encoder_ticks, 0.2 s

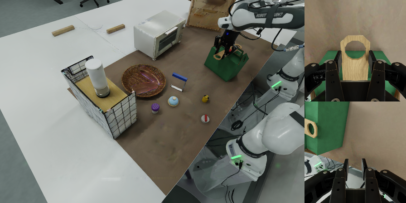R joints 13 -39 -13 -148 24 109 -7, 338 -259 222, -2 50 -86, 5 -86 -50, 26. L joints -2 -12 -30 -124 -7 114 -106, 420 113 182, 0 0 -100, 98 -20 0, 48. Camera 241 956 716, 35 -45 -82, -73 -68 6
2200,1607,1895,366,2317,3284,1974,26,2020,1910,1706,636,1968,3341,845,48

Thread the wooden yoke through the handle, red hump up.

2200,1607,1895,366,2317,3284,1974,26,2013,1927,1688,653,1978,3340,817,8
